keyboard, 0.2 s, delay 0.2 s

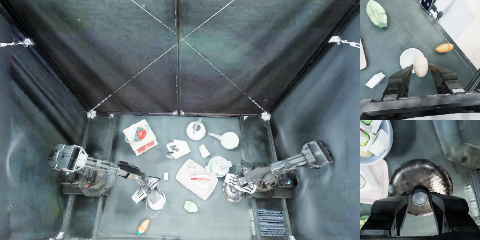R 290 1135 160, -5 100 -5, 90 2 -43, 25. L -148 1165 113, 23 87 -43, -69 -16 -71, 39. Camera 1246, 0 89 45, 100 0 0

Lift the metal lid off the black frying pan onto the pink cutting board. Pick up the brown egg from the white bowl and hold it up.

R> f6 x17 L> x17
